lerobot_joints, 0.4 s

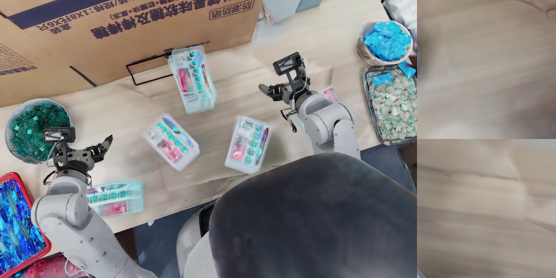R joints -89 -79 94 -127 -76 -3 64, 457 -252 221, 81 11 -57, 14 -99 1, 121. L joints 87 -82 -115 -119 61 -30 -65, 451 341 226, 80 -20 -57, -25 -97 0, 121. Camera 193 54 1024, 18 -6 -98, -31 -95 0
{"right_j1.pos": -88.8, "right_j2.pos": -78.7, "right_j3.pos": 93.7, "right_j4.pos": -127.5, "right_j5.pos": -76.4, "right_j6.pos": -3.4, "right_j7.pos": 64.4, "right_grip.pos": 100, "left_j1.pos": 87.2, "left_j2.pos": -82.2, "left_j3.pos": -114.5, "left_j4.pos": -118.9, "left_j5.pos": 61.4, "left_j6.pos": -29.9, "left_j7.pos": -64.8, "left_grip.pos": 100}

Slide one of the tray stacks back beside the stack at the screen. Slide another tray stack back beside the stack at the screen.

{"right_j1.pos": -88.8, "right_j2.pos": -78.7, "right_j3.pos": 93.7, "right_j4.pos": -127.5, "right_j5.pos": -76.4, "right_j6.pos": -3.4, "right_j7.pos": 64.4, "right_grip.pos": 100, "left_j1.pos": 106.9, "left_j2.pos": -72.7, "left_j3.pos": -109.7, "left_j4.pos": -128.4, "left_j5.pos": 59.7, "left_j6.pos": -20.2, "left_j7.pos": -45.3, "left_grip.pos": 100}
